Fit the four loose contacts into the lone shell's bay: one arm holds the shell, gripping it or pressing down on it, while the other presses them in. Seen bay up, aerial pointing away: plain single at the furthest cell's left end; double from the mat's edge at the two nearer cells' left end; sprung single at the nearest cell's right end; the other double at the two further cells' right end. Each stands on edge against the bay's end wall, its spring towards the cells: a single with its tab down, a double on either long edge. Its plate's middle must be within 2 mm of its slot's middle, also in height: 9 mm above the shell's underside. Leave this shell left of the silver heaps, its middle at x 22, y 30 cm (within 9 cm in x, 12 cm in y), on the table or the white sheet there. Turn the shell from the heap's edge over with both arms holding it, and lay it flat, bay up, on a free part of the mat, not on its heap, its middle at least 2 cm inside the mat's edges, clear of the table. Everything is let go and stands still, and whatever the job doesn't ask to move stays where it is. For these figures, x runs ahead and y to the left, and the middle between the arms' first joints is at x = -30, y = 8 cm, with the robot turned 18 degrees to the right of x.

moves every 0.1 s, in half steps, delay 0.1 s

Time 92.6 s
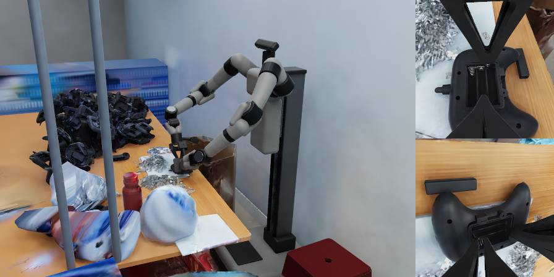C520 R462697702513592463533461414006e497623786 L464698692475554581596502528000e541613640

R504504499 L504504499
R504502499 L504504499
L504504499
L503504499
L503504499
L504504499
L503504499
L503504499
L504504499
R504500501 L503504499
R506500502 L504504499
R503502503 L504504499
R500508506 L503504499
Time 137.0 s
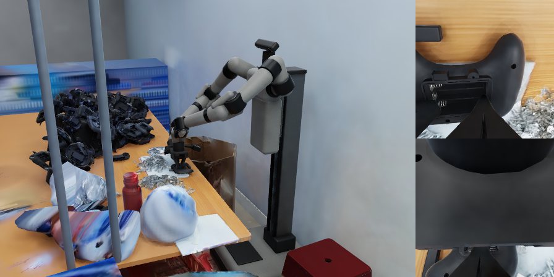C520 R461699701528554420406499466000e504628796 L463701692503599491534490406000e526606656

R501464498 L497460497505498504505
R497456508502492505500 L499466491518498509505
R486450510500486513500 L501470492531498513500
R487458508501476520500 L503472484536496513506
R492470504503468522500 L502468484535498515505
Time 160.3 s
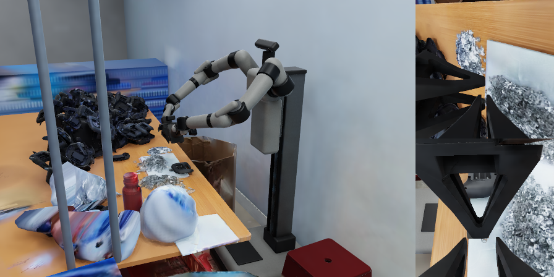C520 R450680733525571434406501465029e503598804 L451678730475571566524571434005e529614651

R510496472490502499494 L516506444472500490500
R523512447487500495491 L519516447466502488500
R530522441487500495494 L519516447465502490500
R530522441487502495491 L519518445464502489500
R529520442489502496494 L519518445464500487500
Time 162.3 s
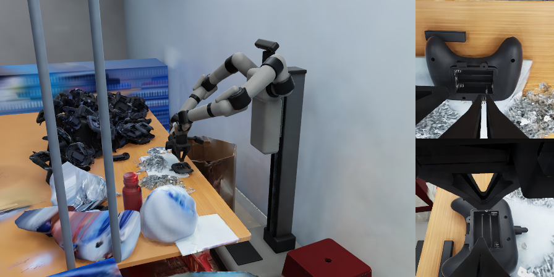C520 R462693704528554421406500466000e500615795 L465692695498600503534503406005e529600649

R502512494 L500510500
R502512494 L501512498
R501510496 L501510503
R501508498 L503506503
R500504500 L501502504
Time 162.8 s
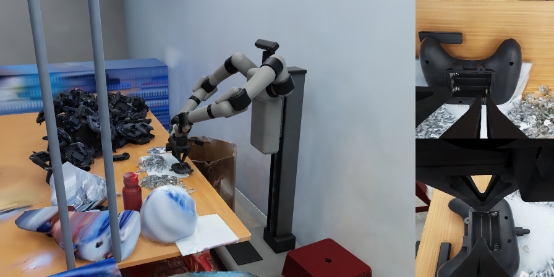C520 R463695703528554421406500466000e499617794 L465693694498600503534503406005e529601649

L501502504
L501502504
L501502504
hold
hold
hold
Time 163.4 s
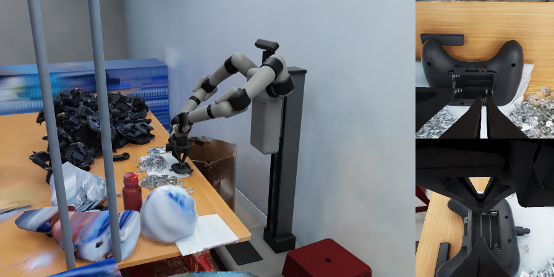C520 R463696703528554421406500467000e499617794 L465694695498600503534503406005e529601650

hold
R496504499
R493506495
R494508494
R500508494
R503510497
R503510499
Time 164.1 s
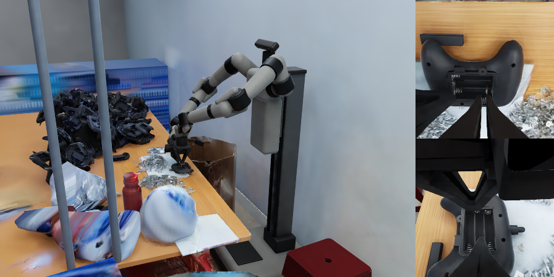C520 R461697702527554420405499468000e499618793 L465694695498600503534503406005e529601650

R503510499
R505506498
R505502498
R504502499
R504502499
R504502499
R504502499
R504502499
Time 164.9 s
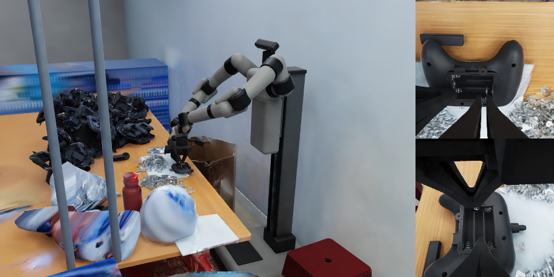C520 R461698702527554420405499468000e499619792 L465694695498600503534503406005e529601650

hold
R502504501
R500504500
R500504500
R502504501
R501504503
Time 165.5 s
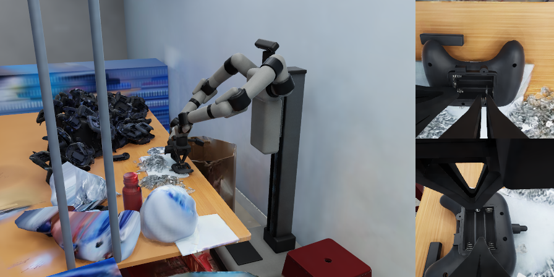C520 R461698702528554420406499467000e499620792 L465694695498600503534503406005e529602650

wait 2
R500504500
R500504500
R500504500
hold
R499504502
R501504503
hold
R499504502
R501502503
R501502503
R501504503 L499506496
L498512493
L499514491
L500510494
L499506497
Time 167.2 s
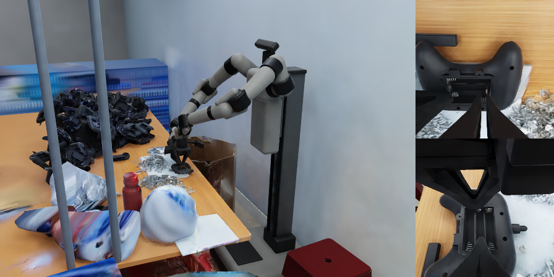C520 R461698701527554420406499467000e499620792 L465696693498600502534503406005e529603650

L498508499
L498510499
L499508502
hold
hold
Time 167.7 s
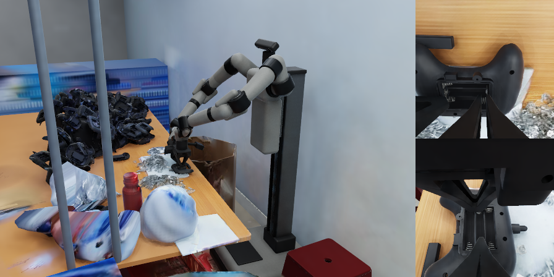C520 R461698701527554420406499467000e499620792 L465698693499600503534503406005e529604650

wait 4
L497504497
L497508497
L501506498
L501500498
L501498496
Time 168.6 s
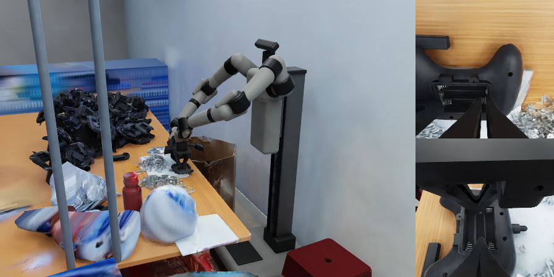C520 R461698701527554420406499467000e499620792 L465699692499600502534503406005e529605650

L502498494
L499498496
L500498494
L499498496
L499498496
L499498496
L499498496
hold
L501500498500500500514
L501500498500500500505
hold
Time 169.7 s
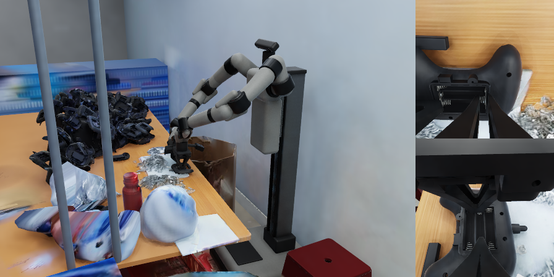C520 R461698701527554420406499467000e499620792 L466700692499600503534503406011e529604650

L499498504
L499500504
L499500504
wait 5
L499490504
L501482504498500499500
L499482508485498495490
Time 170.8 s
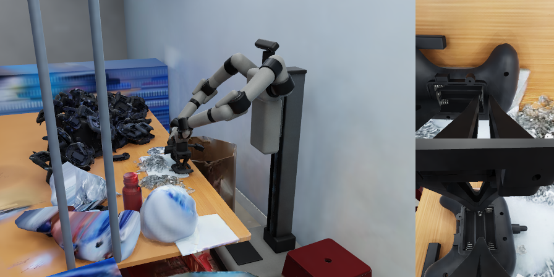C520 R461698701527554420406499467000e499620792 L466699692499600502533503406009e529604650

L499488508477498492490
L497494514481500493500
L504504506491500497500
L503510492
L504512489
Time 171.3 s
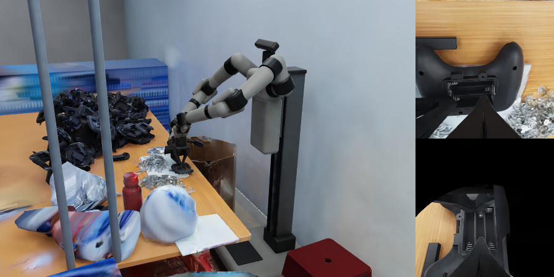C520 R461698701527554420406499467000e499620792 L465696694502600491533491406000e526603654

L504514489
L503512491
L506510494
L506508496
L505508498
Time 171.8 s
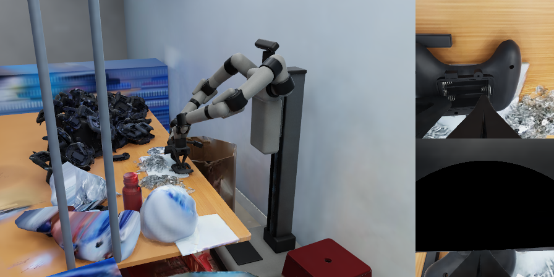C520 R461698701527554420406499467000e499620792 L465697693502599490533490406000e526603654

L505506498
L506506496
L503506497
L503504499
hold
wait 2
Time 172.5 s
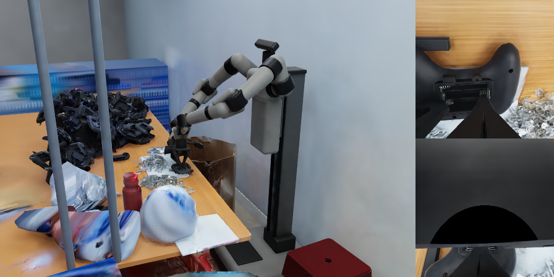C520 R461698701527554420406499467000e499620792 L465698693503599490534490406000e526603654

hold
L493498495
L487496493502500501500
L485494495
L489494502
L490496503508500503500
L490498505513500505500
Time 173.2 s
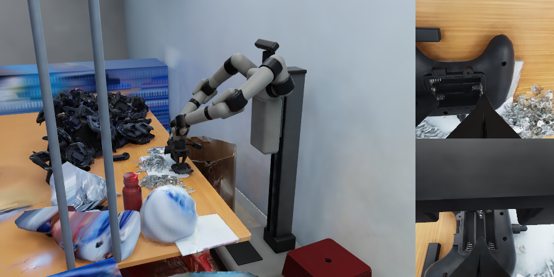C520 R461698701527554420406499467000e499620792 L464698691503600491535491407000e526604654

L489498496515500505500
L491502488513500505500
L491500488511498504500
L494500494506498502500
L495498496
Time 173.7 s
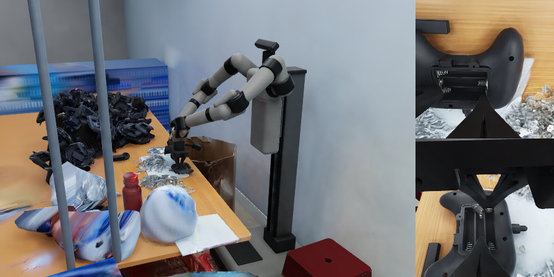C520 R461698701527554420406499467000e499620792 L462698691499600502535503406000e528605652

L496496501
L496496501
L496496501
hold
hold
